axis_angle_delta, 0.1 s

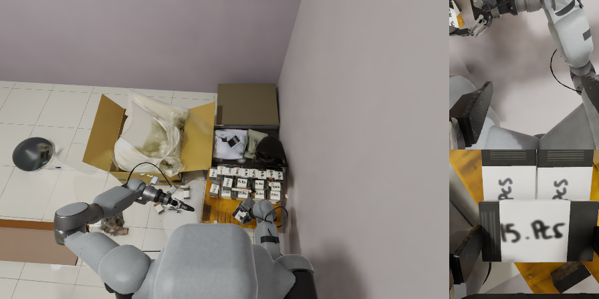R 292 -145 75, 9 14 -99, 81 -58 0, 87. L 268 134 316, -33 -93 -17, -22 -10 97, 78. Camera 47 -34 1469, 43 2 -90, 1 -100 -1

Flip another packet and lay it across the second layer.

right position: 0.1 0.0 0.0; rotation: 1.00 -0.01 -0.04 0.2; gripper: 7.2
left position: 0.0 0.0 0.0; rotation: 0.55 0.51 -0.67 0.1; gripper: 7.8
